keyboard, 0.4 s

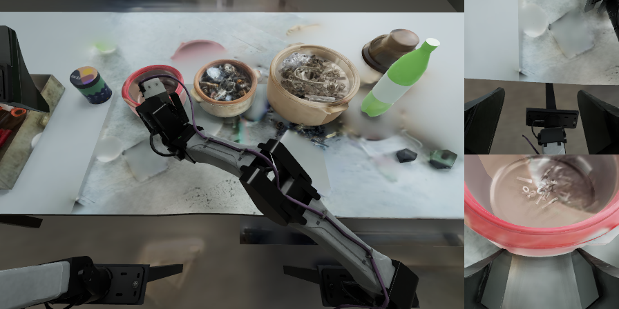R -224 538 423, -41 33 85, 89 -4 45, 70. L -360 259 226, -2 88 48, 100 1 2, 85. Camera 564, 0 89 45, 100 0 0

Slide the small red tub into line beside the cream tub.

R> a1 r3 w12 i1 j1
